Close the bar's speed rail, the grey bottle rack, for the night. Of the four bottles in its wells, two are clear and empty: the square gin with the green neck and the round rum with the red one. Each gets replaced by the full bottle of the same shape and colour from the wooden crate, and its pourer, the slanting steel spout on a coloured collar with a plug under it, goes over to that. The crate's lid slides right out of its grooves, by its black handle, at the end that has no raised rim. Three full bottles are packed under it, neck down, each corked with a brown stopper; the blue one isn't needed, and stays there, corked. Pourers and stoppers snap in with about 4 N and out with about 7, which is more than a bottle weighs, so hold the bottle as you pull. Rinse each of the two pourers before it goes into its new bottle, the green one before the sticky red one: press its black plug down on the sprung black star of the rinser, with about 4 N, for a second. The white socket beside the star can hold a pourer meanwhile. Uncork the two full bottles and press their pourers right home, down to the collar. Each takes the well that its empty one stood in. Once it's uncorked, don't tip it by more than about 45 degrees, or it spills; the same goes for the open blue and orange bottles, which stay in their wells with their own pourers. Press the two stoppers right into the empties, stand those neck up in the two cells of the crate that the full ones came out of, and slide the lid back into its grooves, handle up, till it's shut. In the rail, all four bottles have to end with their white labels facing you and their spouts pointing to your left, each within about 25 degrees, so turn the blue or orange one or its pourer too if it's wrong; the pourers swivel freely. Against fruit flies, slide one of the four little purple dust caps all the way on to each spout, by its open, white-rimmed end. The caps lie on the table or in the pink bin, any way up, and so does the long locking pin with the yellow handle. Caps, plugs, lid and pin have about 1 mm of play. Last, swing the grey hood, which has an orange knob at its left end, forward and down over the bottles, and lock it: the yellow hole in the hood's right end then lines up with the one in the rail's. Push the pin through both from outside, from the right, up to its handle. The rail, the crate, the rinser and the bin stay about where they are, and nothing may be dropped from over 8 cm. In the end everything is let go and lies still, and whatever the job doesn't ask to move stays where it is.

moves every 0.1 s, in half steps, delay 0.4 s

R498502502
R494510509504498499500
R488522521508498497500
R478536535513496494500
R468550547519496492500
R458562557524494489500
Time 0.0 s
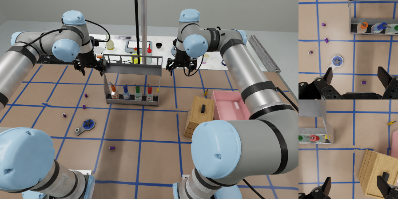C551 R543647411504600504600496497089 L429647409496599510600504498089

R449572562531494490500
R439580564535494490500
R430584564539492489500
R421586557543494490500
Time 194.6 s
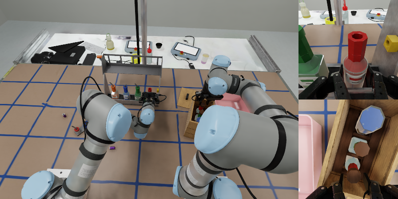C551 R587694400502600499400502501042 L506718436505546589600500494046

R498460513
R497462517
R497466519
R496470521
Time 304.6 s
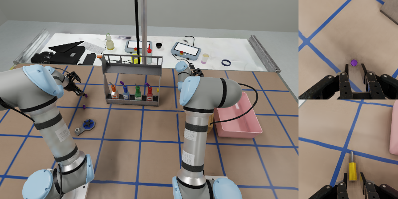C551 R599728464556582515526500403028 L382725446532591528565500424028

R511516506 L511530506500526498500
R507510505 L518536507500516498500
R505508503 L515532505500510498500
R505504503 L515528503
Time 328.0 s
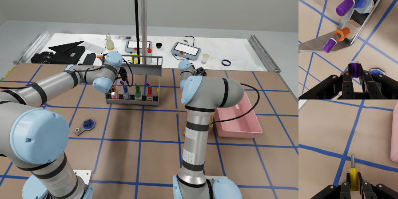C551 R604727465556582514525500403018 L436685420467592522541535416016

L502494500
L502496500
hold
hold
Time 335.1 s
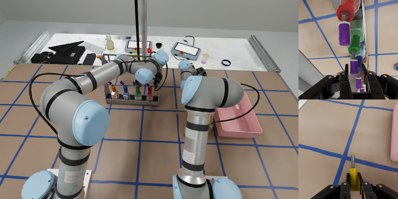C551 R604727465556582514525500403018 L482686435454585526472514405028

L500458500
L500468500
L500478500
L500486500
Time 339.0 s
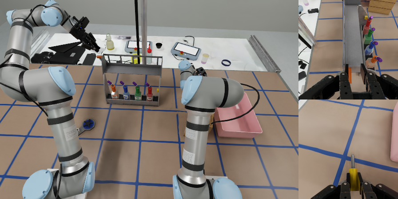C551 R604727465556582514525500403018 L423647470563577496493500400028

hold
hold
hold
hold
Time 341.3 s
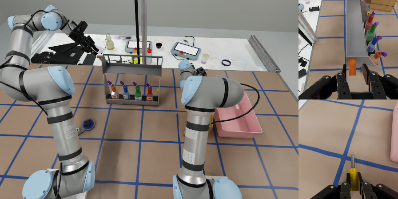C551 R604727465556582514525500403018 L419654473564577496494500400036

L506518501
L510516500
L512512500
L510506498
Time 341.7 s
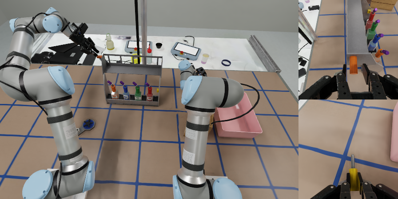C551 R604727465556582514525500403018 L419658474564577496494500400036

L508504499
L508502499
L508502499
L508502499
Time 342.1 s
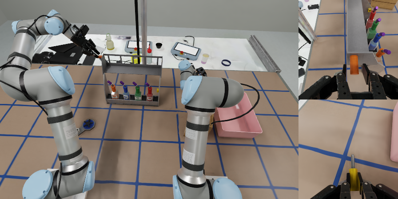C551 R604727465556582514525500403018 L420660474564577496494500400036

L508502499
L508502499
L508502499
L508502499
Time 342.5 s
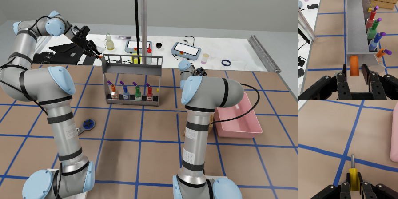C551 R604727465556582514525500403018 L420662474564577496494500400036

L506500499
L506500499
L506498499
L506498499
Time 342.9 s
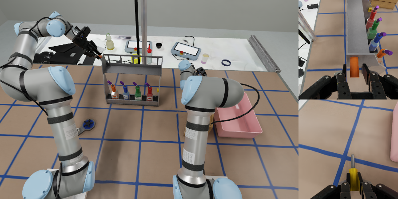C551 R604727465556582514525500403018 L421662474564577496494500400036

L506500499
L506500501
L506500501
L504498501
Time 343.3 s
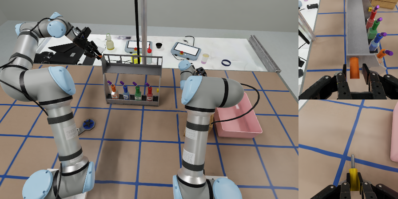C551 R604727465556582514525500403018 L422663474564577496494500400036

L504498499
hold
L502498500500500500464
L502496500500500500464
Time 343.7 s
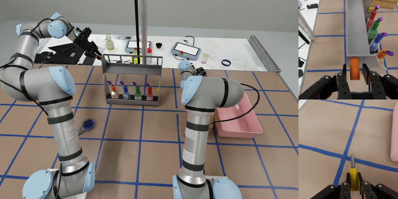C551 R604727465556582514525500403018 L422664474564577496494500400036

L502496500500500500464
L502496500
L500496500500500500475
L500496500500500500481
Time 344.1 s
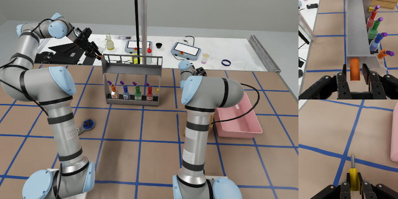C551 R604727465556582514525500403018 L423664474564577496494500400036

L500496500500500500481
L500498502502500500481
hold
hold
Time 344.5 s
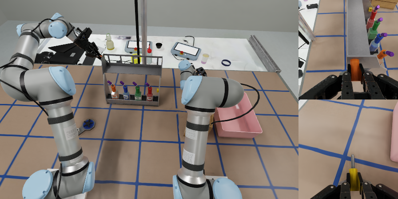C551 R604727465556582514525500403018 L423664474564577496494500400019

hold
L498494490
L498486480
L497478472
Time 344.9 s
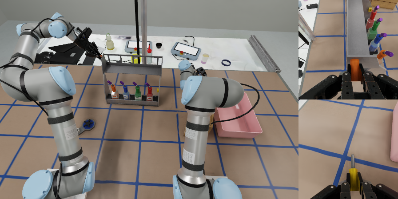C551 R604727465556582514525500403018 L423664474564577496493500400019

L497482474
L498480470
L498480466
L497478462
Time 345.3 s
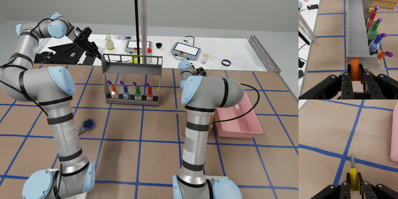C551 R604727465556582514525500403018 L423663473564577496494501400019

L498482466
L497484464
L497486462
L496484458
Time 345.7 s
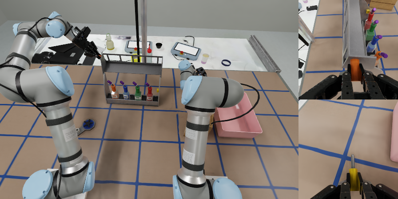C551 R604727465556582514525500403018 L423660469564577496494501400019

L497488464
L497490462
L497490460
L496490456
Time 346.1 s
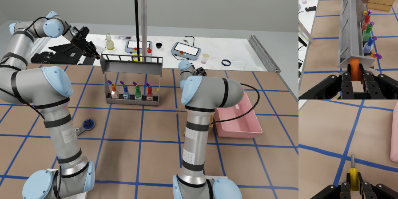C551 R604727465556582514525500403018 L423658466564577496494501400019

L497492462
L497494460
L496496458
L496498456
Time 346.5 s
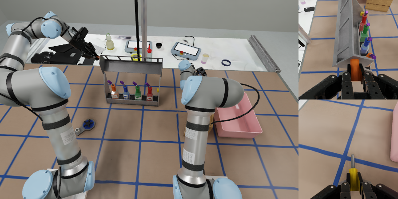C551 R604727465556582514525500403018 L422657461564577496494501400019

L497498462
L497502460
L496504458
L498506456
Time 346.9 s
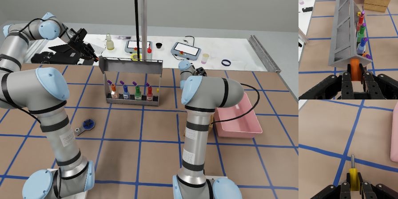C551 R604727465556582514525500403018 L422656456564577496494501400019

L497506462
L497510460
L499512460
L498516456
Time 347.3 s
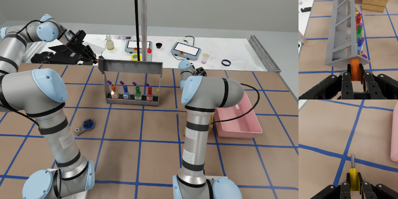C551 R604727465556582514525500403018 L422656452564577497494501400019

L499514464
L499518462
L499520462
L499524460
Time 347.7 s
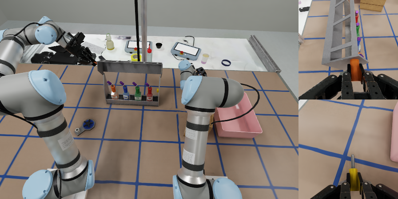C551 R604727465556582514525500403018 L421657447564577497494501400019

L500522465
L499526464
L499530464
L499534462
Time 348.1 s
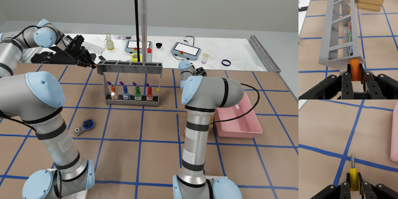C551 R604727465556582514525500403018 L421659443564577497494501400019

L498530468
L498534470
L499538472
L498542470
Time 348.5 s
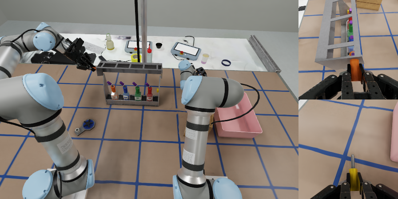C551 R604727465556582514525500403018 L421660439564577497494502400019

L499536474
L500538476
L500540476
L500544476
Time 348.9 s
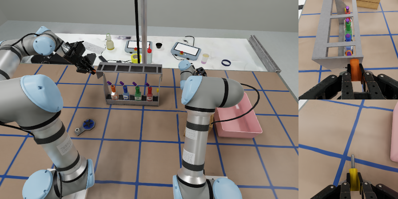C551 R604727465556582514525500403018 L420664435564577497494501400019

L498538480
L499540482
L499542484
L499546484
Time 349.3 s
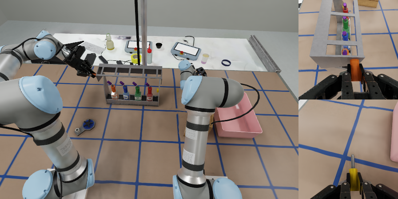C551 R604727465556582514525500403018 L420668432564577497494501400019

L499540486
L500542488
L500544488
L500548490
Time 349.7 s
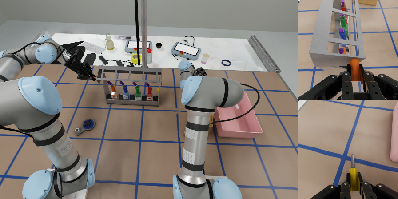C551 R604727465556582514525500403018 L420672430564577497494501400019

L501542492
L501544494
L499546496
L500550498
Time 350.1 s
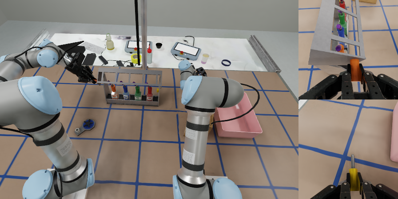C551 R604727465556582514525500403018 L420677429564577497494501400019

L500544498
L500546502
L501546504
L501550506
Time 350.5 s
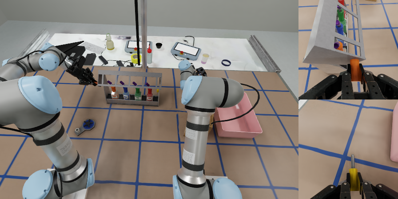C551 R604727465556582514525500403018 L420681428564577497494501400019

L501542506
L501544508
L502544510
L503546514
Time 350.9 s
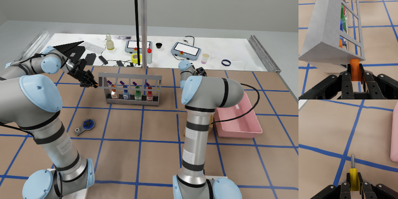C551 R604727465556582514525500403018 L420686428564577497494501400019

L502540512
L501540514
L501542518
L502544520
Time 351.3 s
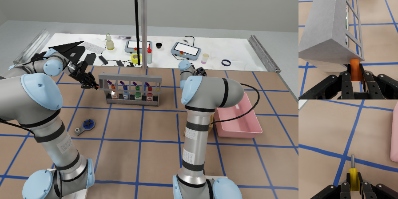C551 R604727465556582514525500403018 L420691429564577497494501400019

L501538518
L502536520
L502536524
L502530520
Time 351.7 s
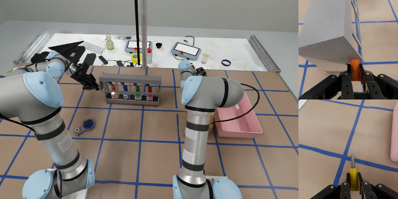C551 R604727465556582514525500403018 L420695431564577497494501400019

L501526518
L501520514
L502516510
L501512508
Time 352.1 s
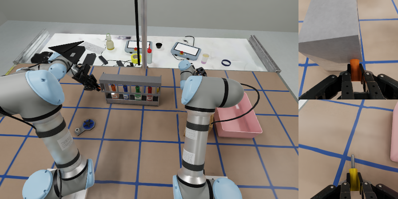C551 R604727465556582514525500403018 L420700434564577497494501400019

L501510506
L501508504
L501506504
L500506502
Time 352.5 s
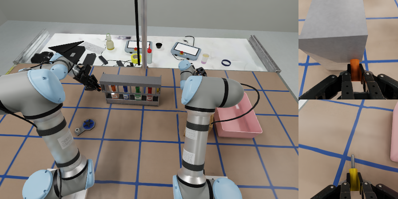C551 R604727465556582514525500403018 L420702435564577497494501400019

L500504502498500500517
L500504500498500500517
L500502500498500500517
L500502498498500500517
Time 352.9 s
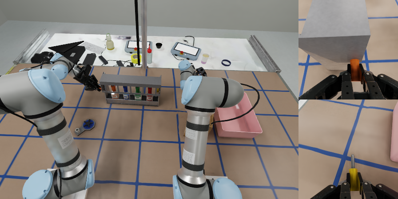C551 R604727465556582514525500403018 L420702436564577497494501400019

L496492499498500500515
L489486498
L484478499
L480470500
